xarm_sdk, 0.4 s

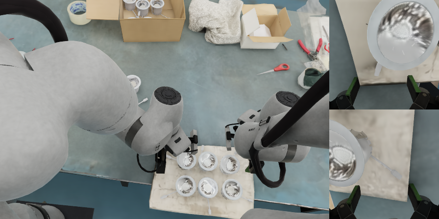R 291 -335 8, -18 -1 -98, 98 3 -19, 85. L 258 -25 8, -19 -1 -98, -98 -7 19, 86. Camera 4 -1 888, 46 -3 -89, 9 -99 7
right.set_servo_cartesian([290.8, -334.9, 7.5, -169.3, 0.4, 92.0])
right.set_gripper_position(849)
left.set_servo_cartesian([258.2, -25.0, 7.6, 169.0, 0.2, -85.8])
left.set_gripper_position(850)

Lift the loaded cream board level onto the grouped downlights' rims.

right.set_servo_cartesian([294.1, -357.8, 47.8, -162.7, -4.9, 80.1])
right.set_gripper_position(810)
left.set_servo_cartesian([262.2, -2.2, 48.2, 161.4, -4.5, -74.6])
left.set_gripper_position(810)
